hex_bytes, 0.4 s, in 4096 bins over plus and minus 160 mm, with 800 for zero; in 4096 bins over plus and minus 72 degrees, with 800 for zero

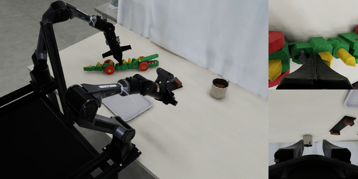R 143 788 820, 52 71 47, -66 0 75, 43. L -75 908 1221, 29 96 -6, 95 -28 13, 0. Camera 967, 0 68 74, 100 0 0

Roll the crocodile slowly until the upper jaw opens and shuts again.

8008008008008008008EF81189A82F800800800FFF
